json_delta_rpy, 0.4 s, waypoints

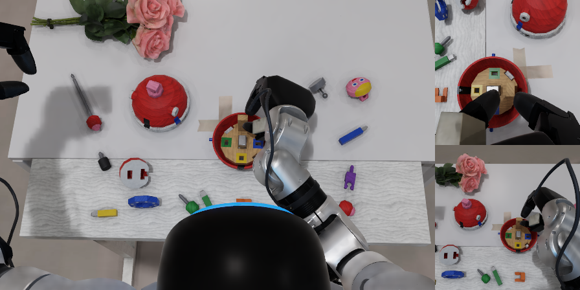R 330 -13 87, 1 52 -85, 100 -8 -3, 15, tips -8 66 125, -12 89 122, -48 36 55. L 301 274 308, -4 -61 -79, 89 -38 24, 12, tips 16 76 122, 16 93 127, 51 47 52. Camera -1 2 845, 35 5 -93, -1 -100 -6

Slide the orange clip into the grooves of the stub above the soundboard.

{"right": {"position": {"x": 4.0, "y": -2.2, "z": 12.2}, "rotation": {"roll": -0.3, "pitch": -1.9, "yaw": 0.0}, "grip": 0.23, "thumb": {"thumb_x": 0.1, "thumb_y": 0.3, "thumb_z": -0.1}, "index": {"index_x": 0.1, "index_y": -0.3, "index_z": -0.1}}, "left": {"position": {"x": 0.0, "y": 0.0, "z": -0.1}, "rotation": {"roll": 0.0, "pitch": 0.1, "yaw": 0.0}, "grip": 0.16, "thumb": {"thumb_x": -0.1, "thumb_y": 0.3, "thumb_z": -0.1}, "index": {"index_x": -0.1, "index_y": -0.3, "index_z": -0.1}}}
